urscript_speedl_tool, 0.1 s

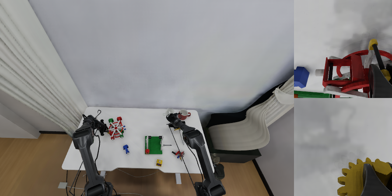R 311 1018 544, 46 88 13, 88 -47 2, 18. L -327 1016 503, 38 92 9, -26 1 97, 11. Camera 1103, 2 75 66, 100 -2 0

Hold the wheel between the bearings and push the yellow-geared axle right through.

speedl(in_tool([0.000, 0.000, 0.000, 0.00, 0.00, 0.00]), a=5) # right
rq_move(255) # right
speedl(in_tool([0.000, 0.000, 0.000, 0.00, 0.00, 0.00]), a=5) # left
rq_move(255) # left
